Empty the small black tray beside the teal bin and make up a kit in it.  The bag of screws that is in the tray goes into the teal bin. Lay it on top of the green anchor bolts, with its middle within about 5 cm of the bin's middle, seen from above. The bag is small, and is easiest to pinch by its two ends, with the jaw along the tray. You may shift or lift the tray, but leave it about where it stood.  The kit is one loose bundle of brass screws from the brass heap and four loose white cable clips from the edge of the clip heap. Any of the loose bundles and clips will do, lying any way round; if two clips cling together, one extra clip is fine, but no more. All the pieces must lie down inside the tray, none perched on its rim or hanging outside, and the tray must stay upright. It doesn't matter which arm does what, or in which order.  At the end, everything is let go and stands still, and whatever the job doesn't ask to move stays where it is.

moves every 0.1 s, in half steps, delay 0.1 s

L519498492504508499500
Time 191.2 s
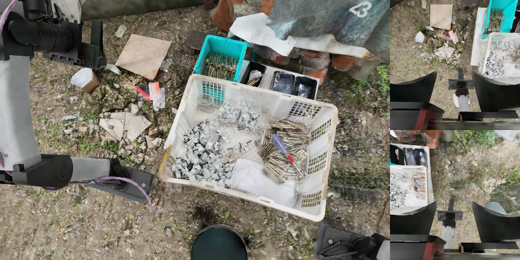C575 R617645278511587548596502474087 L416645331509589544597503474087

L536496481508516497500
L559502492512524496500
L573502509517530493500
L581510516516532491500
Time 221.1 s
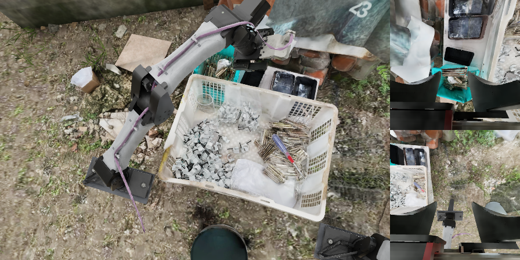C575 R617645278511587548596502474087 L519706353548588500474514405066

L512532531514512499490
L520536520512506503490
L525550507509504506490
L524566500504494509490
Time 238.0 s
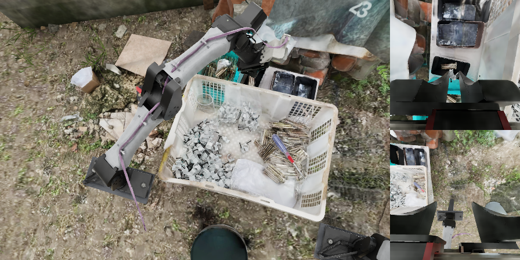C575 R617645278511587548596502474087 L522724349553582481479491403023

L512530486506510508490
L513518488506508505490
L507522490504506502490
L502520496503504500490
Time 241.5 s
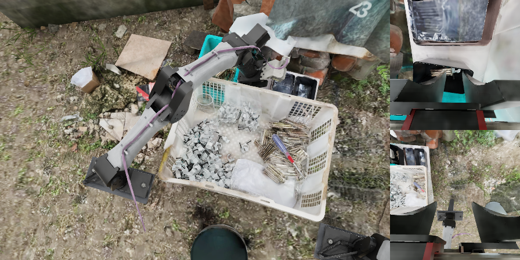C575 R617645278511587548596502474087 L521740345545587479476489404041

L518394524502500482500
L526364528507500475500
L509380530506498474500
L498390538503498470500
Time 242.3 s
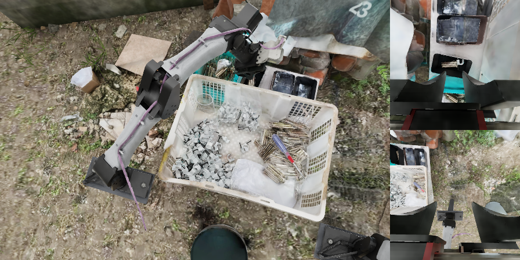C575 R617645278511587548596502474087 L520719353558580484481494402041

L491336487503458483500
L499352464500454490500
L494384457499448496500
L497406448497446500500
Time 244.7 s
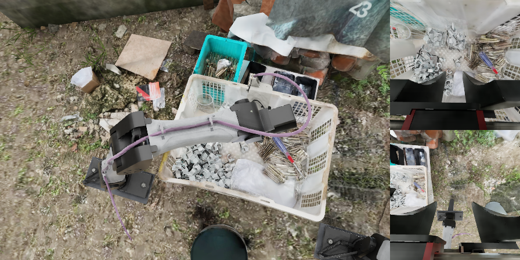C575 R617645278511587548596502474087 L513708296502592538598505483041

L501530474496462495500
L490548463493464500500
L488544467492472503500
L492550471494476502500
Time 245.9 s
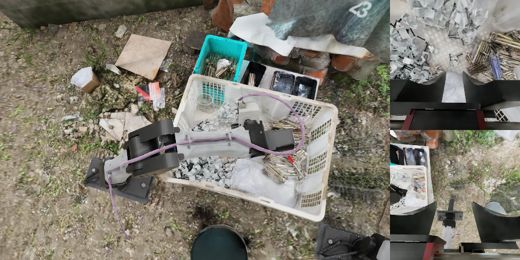C575 R617645278511587548596502474087 L513726289494593535600503509041

L496518508
L496520508
L493518507
L495510506
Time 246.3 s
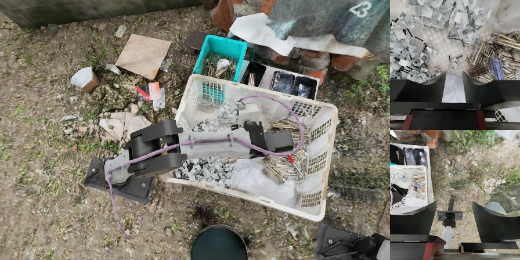C575 R617645278511587548596502474087 L513729289494593536599503510041

L495504506
L496502508
L497502507
L495502506
L495502506
L495500506
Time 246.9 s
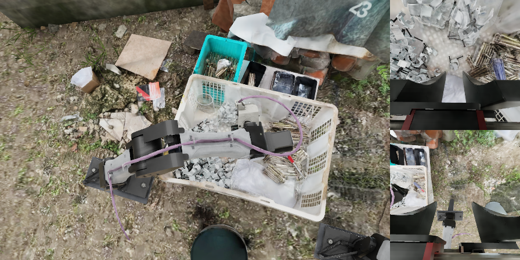C575 R617645278511587548596502474087 L513730289494593536599503510041

L497500507
L497500507
L497500507
L497500507
L497500507
L497500507
L496500505
L498500504
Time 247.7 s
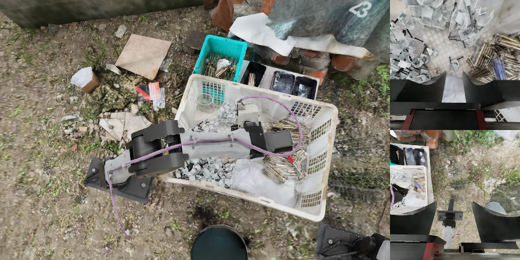C575 R617645278511587548596502474087 L513730290493593537599503510041

hold
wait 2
L498510501
L500518503
L498528501
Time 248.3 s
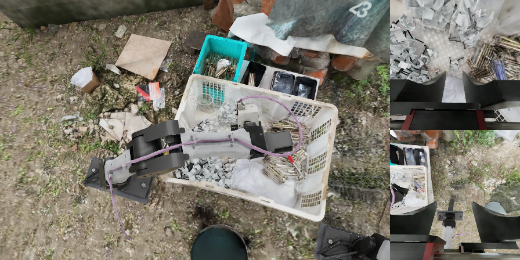C575 R617645278511587548596502474087 L513730290493592538599503510041

L496532501
L494524502
L497518502
L498516501
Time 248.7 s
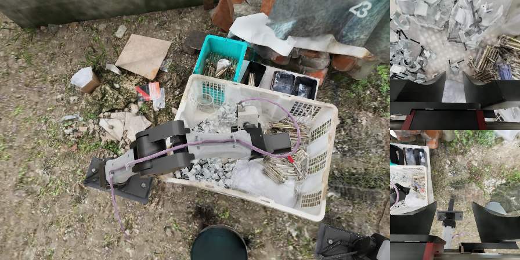C575 R617645278511587548596502474087 L512735290493592538599504510041

L500518503
L497522502
L497528500
L497534500498500501500
L497534500
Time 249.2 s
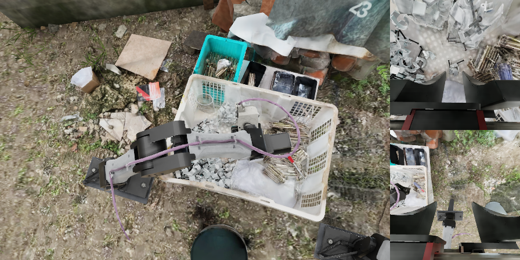C575 R617645278511587548596502474087 L513735290493592538599503509040

L494532499
L494532499
L494532499
L494532499
L494532499
L494532499
L494532499
L494534499
L494534499
L494532499
L494532499
L494532499
L494534499
L501502502493496497500
L508470504488494494500
L503452500486494495493
L502434499484494495493
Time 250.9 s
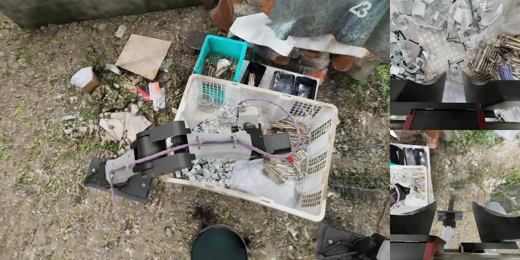C575 R617645278511587548596502474087 L511735289491593536599506509038

L514414502493496490500
L528398504501500484500
L534414505504500482500
L532440507504500482500
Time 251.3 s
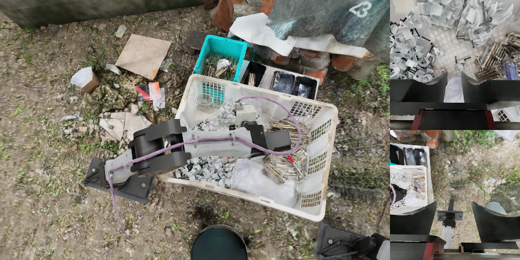C575 R617645278511587548596502474087 L510728289488593534599509510034

L523462508502500486500
L519466506502500489500
L516466505502500489500
L516464505502500489500
L516466505502500489500
L516466505502500489500
L516466505502500489500
L516466505502500489500
L516466505503500490500
L514466505501500492500
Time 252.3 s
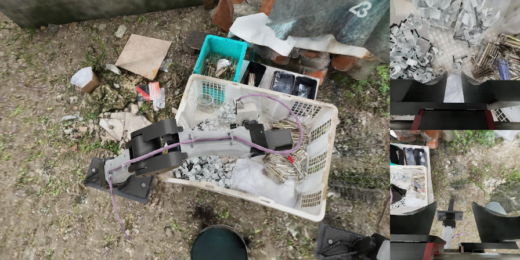C575 R617645278511587548596502474087 L511727289490593535599507510034

L511472505501500492500
L511478505501500494500
L510480503
L510482503
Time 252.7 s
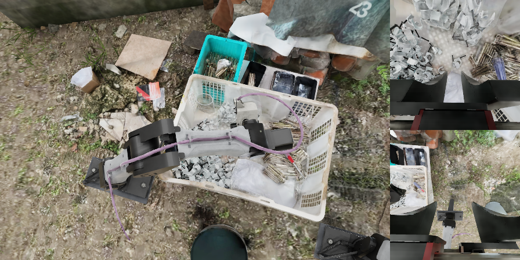C575 R617645278511587548596502474087 L511726290491593535599506510034

L510482503
L510482503
L510482503
L510482503
L511482505
L510484503
L507488503
L504492502
L503494500
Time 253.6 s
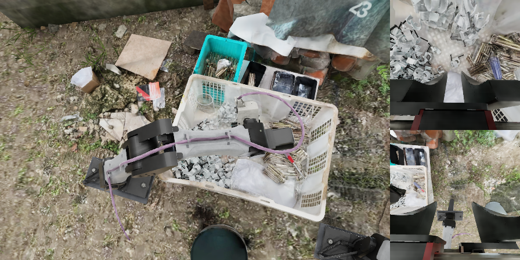C575 R617645278511587548596502474087 L512724290493593535599504510034

L503494500
L503494500
L503494500
L503494500
L504494502
L504494502
L504494502
L503494500
L503496500
L500510500502500499506
L496522501502500499506
L491524501
L482532498
L482534498499502506500
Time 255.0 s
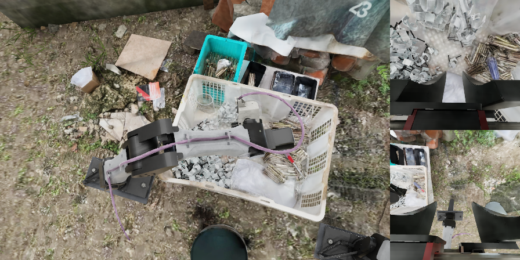C575 R617645278511587548596502474087 L513725290495593536599501510039

L482536498499502506500
L479536498499502508500
L478536496499502508500
L478540496499502508500
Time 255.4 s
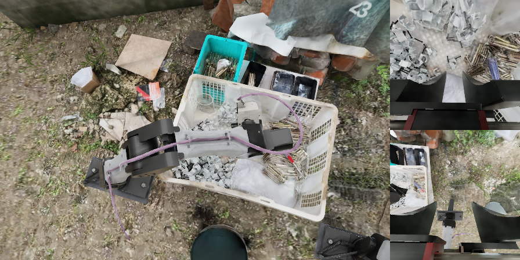C575 R617645278511587548596502474087 L514727290497593537599499510039

L475546496500502510500
L475544496498502511500
L475542496498500511500
L475540496498500511500
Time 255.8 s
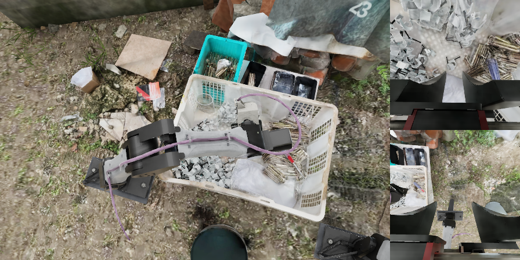C575 R617645278511587548596502474087 L514728290498593537599498510039

L475540496498502511500
L475540496498502511500
L473538497497500512500
L472538496498502514500
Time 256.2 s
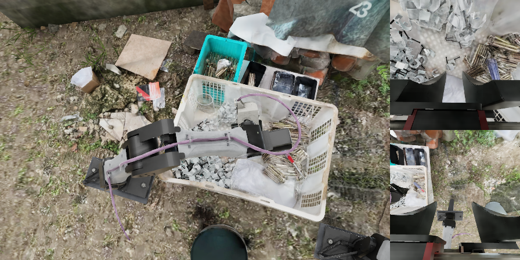C575 R617645278511587548596502474087 L514728290498593537599498510039

L474538494498502511500
L474538494497502512500
L474538494498502514500
L475536496498502511500
L475536496498502511500
L475536496497502512500
L475536496497502512500
L476536495498502511500
L476536495498502511500
L476536495498502511500
L475536496497502512500
L475536496497502512500
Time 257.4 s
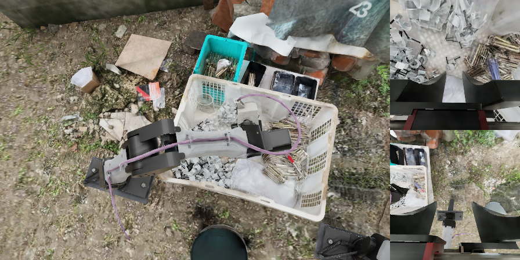C575 R617645278511587548596502474087 L514729290498593537599498510039

L476534495498502511500
L478534494498502511500
L479532495498500511500
L480532497498500511500
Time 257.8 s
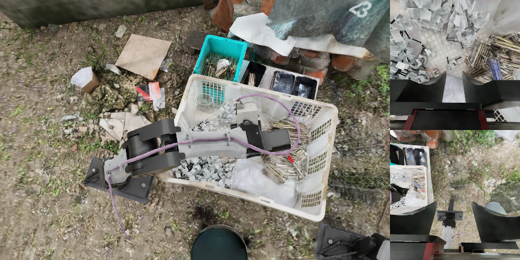C575 R617645278511587548596502474087 L513729290498593537600499510039

L480532497498500511500
L480532497498500511500
L480532497498500511500
L480532497498500511500
L485526496499500508500
L492514499
L493506500
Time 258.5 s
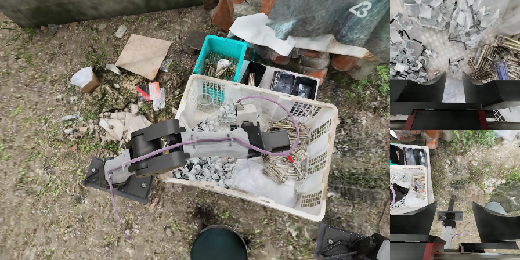C575 R617645278511587548596502474087 L512732290495593536599502510039

L494504499
L494504499
L494504499
L494504499
L494504499
L494504499
L494504499
L494504499
L494504499
L492512499
L492520499
L492526499
L497524500
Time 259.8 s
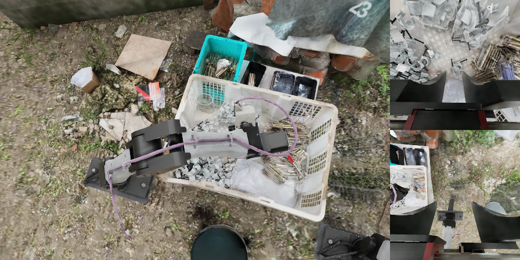C575 R617645278511587548596502474087 L510734290493593536599504510039

L500518500
L503516500
L506516501
L503516500
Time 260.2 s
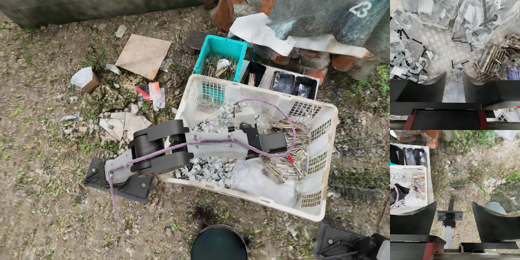C575 R617645278511587548596502474087 L510736290493593536599504510039

L502520499
L499520498
L497518500
L500510500
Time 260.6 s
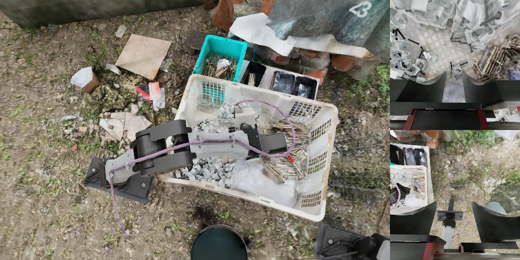C575 R617645278511587548596502474087 L510739290492593536599504510039

L503504500
L503502500
L504502499
L504502499
L504502502
L504502502
L503502500
L504502499
L503502500
L504502502
L504502499
L504502499500500497460
L504502499500500497460
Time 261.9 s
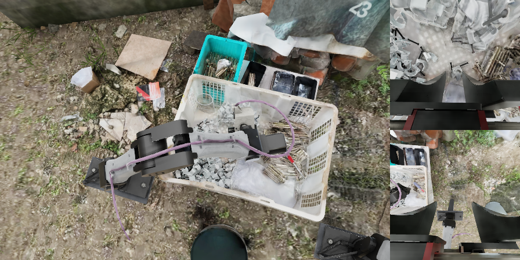C575 R617645278511587548596502474087 L510739290493593536599504510025

L503500500500500497476
L503500500499500498476
L502502499500500500476
L518460502501500492490
L535416507503500483490
L531378519503502483490
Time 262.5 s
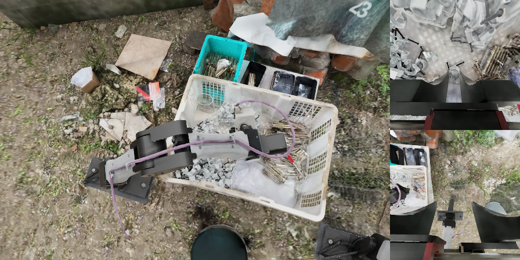C575 R617645278511587548596502474087 L509738289492593536599505509025

L530342528504504482490
L540364528505504479490
L538368542506516481490
L523370552506530488490
